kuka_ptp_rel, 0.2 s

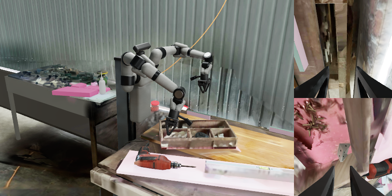R joints -97 39 -110 -73 111 67 16, 425 -344 101, -8 -36 -93, 31 -89 32, 21. L joints -62 80 -49 -107 -38 -77 -54, 399 303 158, 5 0 -100, 8 100 1, 39. Torso joints 560. Base. Camera 1029 -1626 827, -47 81 -34, 86 50 0

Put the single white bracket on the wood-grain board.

R: PTP_REL {A1 1.27, A2 0.00, A3 -0.17, A4 0.00, A5 -2.50, A6 -1.46, A7 -0.73}
R: GRIP(21.1)
L: GRIP(40.2)
